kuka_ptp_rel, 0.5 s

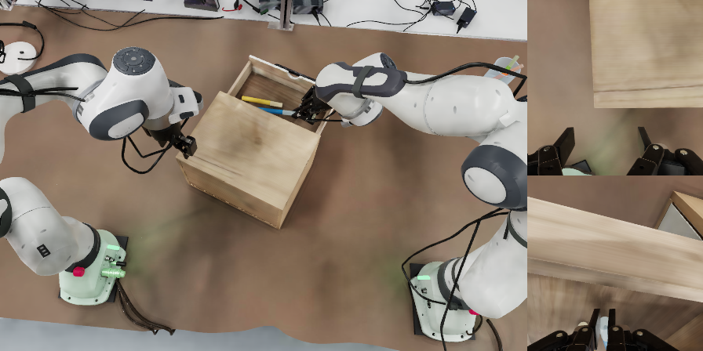R joints 43 19 -1 -120 62 154 84, 472 -55 154, 6 57 -82, -100 10 0, 13. L joints -43 -34 -5 -150 -2 115 -23, 244 262 293, 1 0 -100, -37 -93 0, 70. Camera -174 1 1164, 39 3 -92, 9 -100 1

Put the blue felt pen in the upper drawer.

R: PTP_REL {A1 0.12, A2 0.04, A3 -0.11, A4 0.08, A5 -0.57, A6 -0.05, A7 0.93}
R: GRIP(0.4)
L: GRIP(70.1)
